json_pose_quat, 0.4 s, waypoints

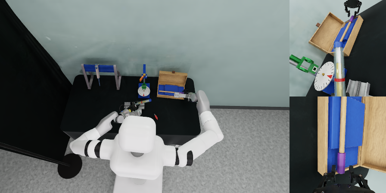R 619 -341 78, 60 25 -76, 79 -2 61, 29. L 472 61 90, 78 -53 -34, -59 -42 -69, 24. Camera -157 -39 1333, 49 3 -87, 8 -100 1
{"right": {"position": [0.619, -0.341, 0.078], "rotation": [0.142, 0.640, 0.686, 0.315], "gripper": 0.029}, "left": {"position": [0.472, 0.061, 0.090], "rotation": [0.064, -0.622, 0.534, -0.569], "gripper": 0.024}}

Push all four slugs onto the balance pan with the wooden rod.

{"right": {"position": [0.629, -0.337, 0.062], "rotation": [0.145, 0.644, 0.682, 0.316], "gripper": 0.020}, "left": {"position": [0.473, 0.061, 0.090], "rotation": [0.065, -0.621, 0.534, -0.570], "gripper": 0.005}}
